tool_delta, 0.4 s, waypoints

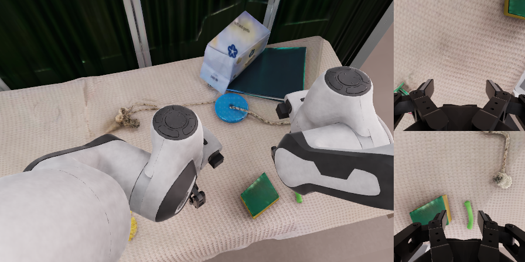R 235 728 298, 0 100 0, 97 0 23, 47. L -35 747 234, -1 100 0, 62 0 -78, 80. Camera 851, 0 89 46, 100 0 0

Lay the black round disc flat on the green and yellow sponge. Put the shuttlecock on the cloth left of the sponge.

R537353506499500516501 L375405500500501500501
